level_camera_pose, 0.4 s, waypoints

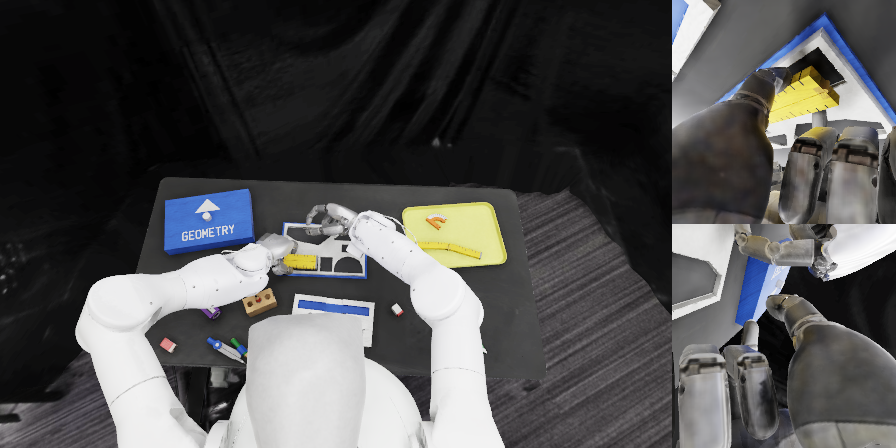R -80 1058 494, -86 48 -19, 0 -37 -93, 21, tips -43 -82 197, -41 -108 196, -22 -77 99, -3 -78 93, 16 -85 82. L -135 1117 409, 14 99 1, 5 -2 100, 38, tips -50 70 198, -52 118 198, -28 75 100, -8 77 94, 9 86 86. Camera 1154, 0 90 43, 100 0 0
R480765373414548481500463407021t500500500i500500500m500500500r500500500l500500500 L466779352514599501505498600038t500500500i500500500m500500500r500500500l500500500

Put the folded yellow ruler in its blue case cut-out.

R480765373414548481500463407023 L466781352515599502504497600029
